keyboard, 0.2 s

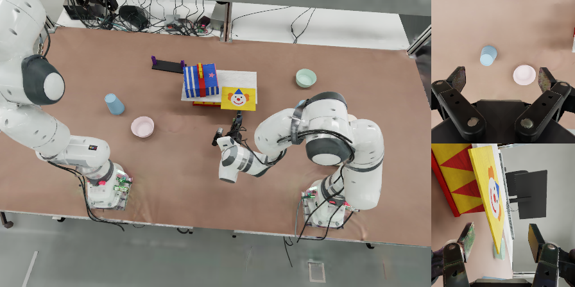R 127 1042 608, 18 11 98, 17 -98 8, 61. L -437 688 852, -2 100 -1, 99 2 -14, 85. Camera 1190, 2 92 40, 100 -2 0

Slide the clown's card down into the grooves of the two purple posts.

R> a1 f12 s2 i1 q3 l3 x1
